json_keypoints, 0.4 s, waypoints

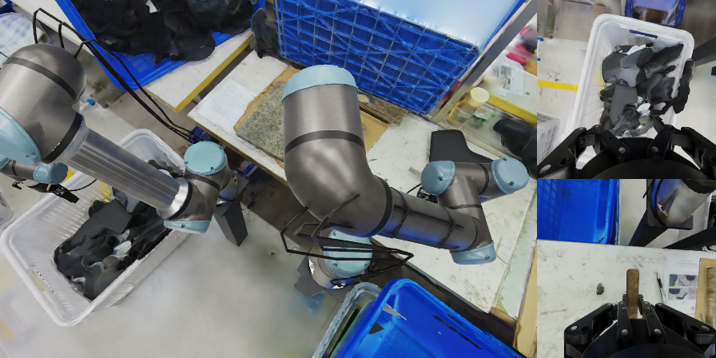R 281 -374 83, -1 13 -99, 0 99 13, 25. L -324 694 -72, 0 0 -100, 9 -100 0, 88. Camera -226 -145 954, 34 23 -91, 57 -82 0
{"right": {"points": [281.3, -390.0, 202.3, 280.6, -396.7, 80.4, 280.5, -351.8, 86.4]}, "left": {"points": [-323.7, 694.6, 48.4, -318.9, 640.8, -71.5, -328.3, 747.9, -71.7]}}

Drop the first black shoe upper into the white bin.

{"right": {"points": [278.9, -373.8, 175.7, 278.7, -383.8, 55.7, 278.6, -363.7, 55.7]}, "left": {"points": [-323.6, 694.7, 48.6, -318.8, 640.9, -71.3, -328.3, 748.0, -71.5]}}
